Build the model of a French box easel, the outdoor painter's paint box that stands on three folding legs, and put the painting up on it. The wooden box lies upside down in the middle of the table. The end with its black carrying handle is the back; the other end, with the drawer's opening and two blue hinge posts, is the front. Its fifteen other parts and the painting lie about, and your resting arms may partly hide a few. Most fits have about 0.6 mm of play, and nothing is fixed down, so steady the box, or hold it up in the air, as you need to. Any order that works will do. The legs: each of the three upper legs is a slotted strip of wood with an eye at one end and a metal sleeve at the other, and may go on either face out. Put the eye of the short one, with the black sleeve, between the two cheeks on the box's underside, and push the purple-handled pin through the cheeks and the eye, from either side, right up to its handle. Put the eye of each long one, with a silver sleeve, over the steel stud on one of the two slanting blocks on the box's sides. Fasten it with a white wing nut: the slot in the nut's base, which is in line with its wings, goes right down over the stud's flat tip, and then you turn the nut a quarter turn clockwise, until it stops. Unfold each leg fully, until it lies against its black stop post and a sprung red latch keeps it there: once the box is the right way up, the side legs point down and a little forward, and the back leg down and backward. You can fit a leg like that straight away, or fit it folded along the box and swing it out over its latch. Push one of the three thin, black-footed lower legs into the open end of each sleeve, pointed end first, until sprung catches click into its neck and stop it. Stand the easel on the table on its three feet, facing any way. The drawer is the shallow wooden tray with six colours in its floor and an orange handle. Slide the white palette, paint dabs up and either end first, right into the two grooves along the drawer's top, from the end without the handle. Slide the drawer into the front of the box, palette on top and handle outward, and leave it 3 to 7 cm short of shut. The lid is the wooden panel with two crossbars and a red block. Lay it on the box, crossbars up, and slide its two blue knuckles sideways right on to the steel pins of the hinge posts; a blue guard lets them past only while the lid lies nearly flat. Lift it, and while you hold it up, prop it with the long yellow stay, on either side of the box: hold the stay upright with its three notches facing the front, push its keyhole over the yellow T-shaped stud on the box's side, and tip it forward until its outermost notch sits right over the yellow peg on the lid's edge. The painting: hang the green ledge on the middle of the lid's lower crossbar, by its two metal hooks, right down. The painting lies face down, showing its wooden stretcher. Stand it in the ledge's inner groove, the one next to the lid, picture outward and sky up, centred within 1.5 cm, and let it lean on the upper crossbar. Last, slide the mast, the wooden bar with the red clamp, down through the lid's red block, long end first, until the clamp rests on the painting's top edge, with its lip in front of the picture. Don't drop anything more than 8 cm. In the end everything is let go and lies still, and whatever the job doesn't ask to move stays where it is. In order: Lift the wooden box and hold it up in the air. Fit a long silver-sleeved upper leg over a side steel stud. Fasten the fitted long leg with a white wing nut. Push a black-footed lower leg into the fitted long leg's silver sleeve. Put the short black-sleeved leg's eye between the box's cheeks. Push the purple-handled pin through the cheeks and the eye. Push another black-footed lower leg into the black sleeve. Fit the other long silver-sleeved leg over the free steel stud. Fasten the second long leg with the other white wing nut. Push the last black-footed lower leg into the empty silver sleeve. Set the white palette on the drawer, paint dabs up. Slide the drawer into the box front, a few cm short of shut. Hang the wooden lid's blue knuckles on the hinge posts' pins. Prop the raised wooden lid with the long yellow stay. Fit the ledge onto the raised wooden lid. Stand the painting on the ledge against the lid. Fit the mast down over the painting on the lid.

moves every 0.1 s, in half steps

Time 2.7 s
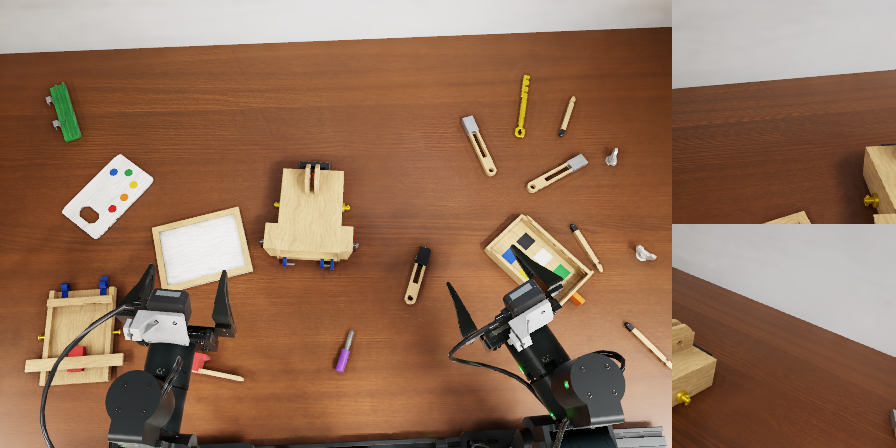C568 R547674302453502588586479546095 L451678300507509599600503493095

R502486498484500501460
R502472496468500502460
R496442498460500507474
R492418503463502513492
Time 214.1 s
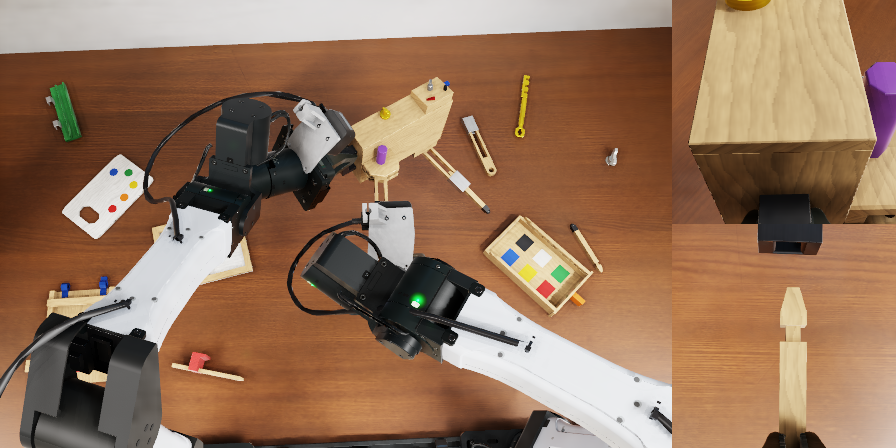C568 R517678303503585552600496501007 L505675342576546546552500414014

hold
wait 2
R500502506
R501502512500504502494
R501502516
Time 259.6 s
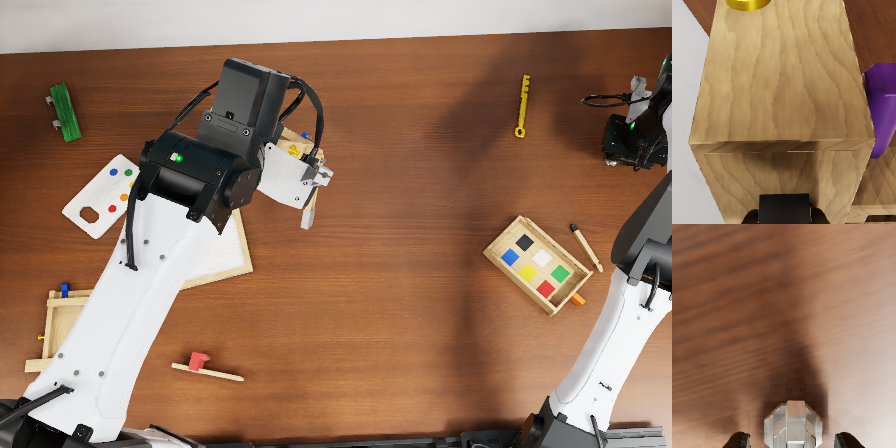C568 R624721366505599516596500471020 L471655336490577563454552428014

R500494502502500500473
R500492502502500500489
R502494502502500500489
R502494502502500500489
R500494502
R500494502
R500494502
R500494502
R500494500
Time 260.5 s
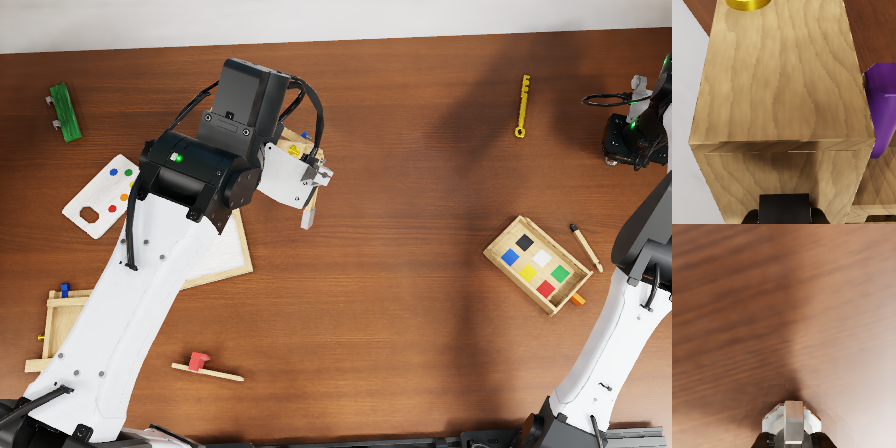C568 R625721366505598517596500471012 L471655336490577563454552428014

hold
hold
hold
R500506498
R500504498
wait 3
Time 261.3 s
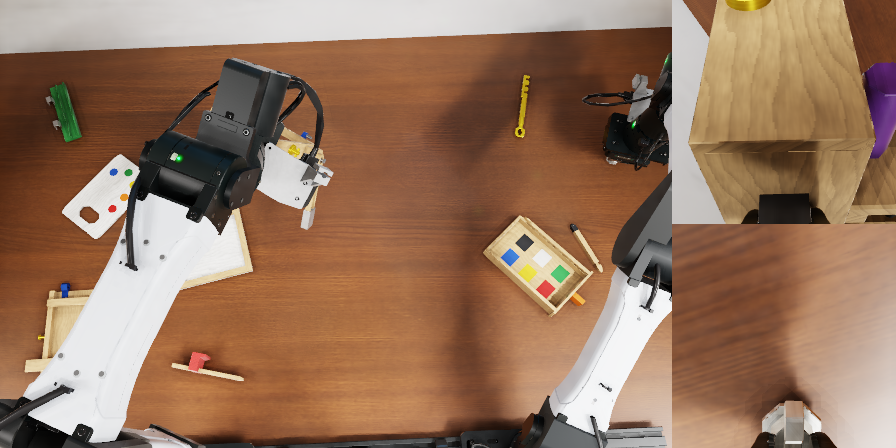C568 R625720366505598517596500471012 L471655336490577563454552428014

R500502500500500500515
R500502500500500500515
R500502500500500500512
hold
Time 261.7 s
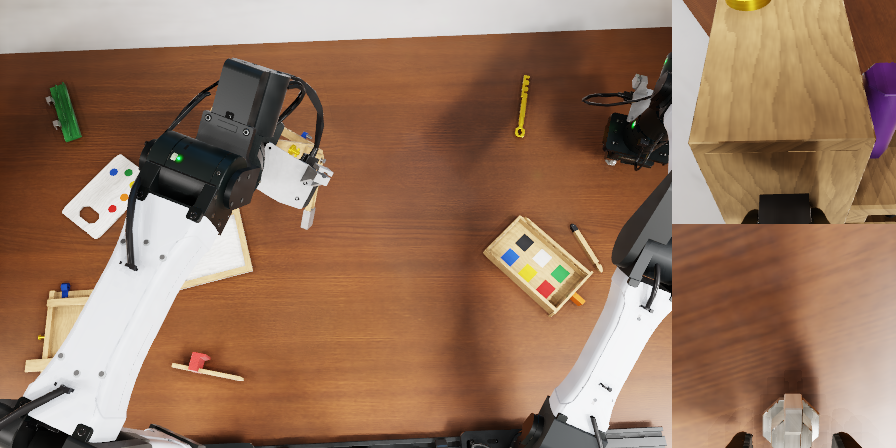C568 R625720366505598518596500471026 L471655336490577563454552428014

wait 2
R500484498
R500466496504500498500
R500450496506500498500
R500436494508500495500
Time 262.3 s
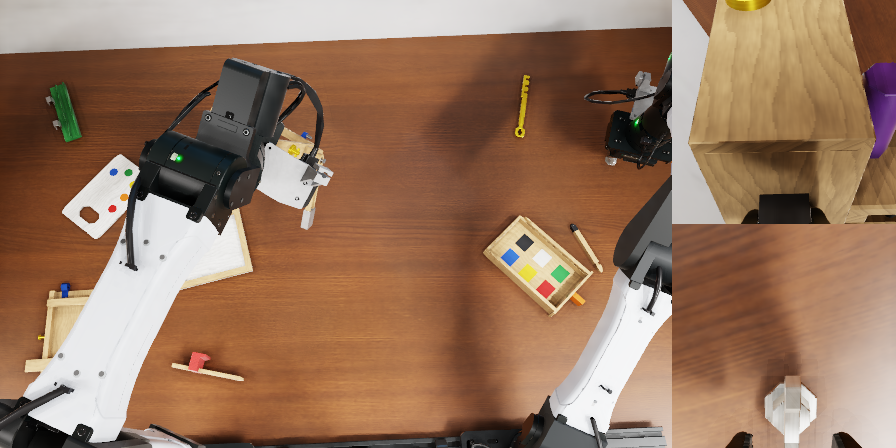C568 R625716366506598520596500471026 L471655336490577563454552428014

R500454496506500498500
R498480494
R497502492
R497510492
